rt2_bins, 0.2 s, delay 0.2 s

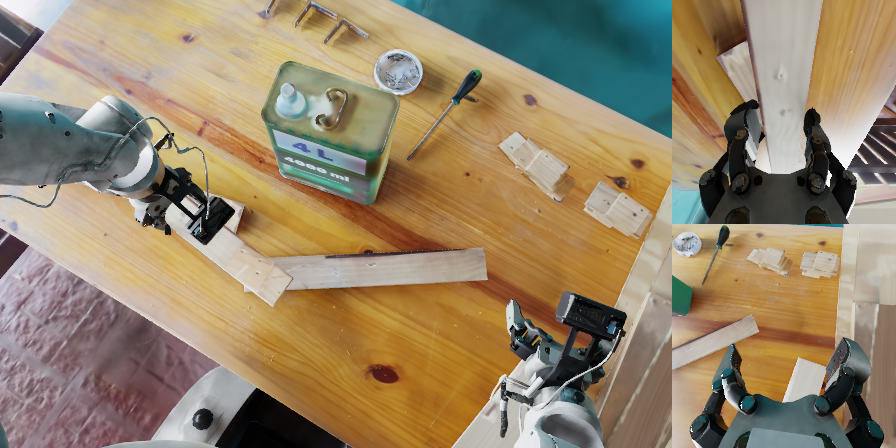R 452 -233 132, 79 15 -59, 16 -99 -3, 120. L 320 350 46, -1 -12 -99, -99 12 0, 57. Camera 242 2 878, 22 13 -97, 50 -86 0

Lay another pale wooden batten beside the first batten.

0 128 128 128 128 128 128 0 127 104 128 128 127 142 178
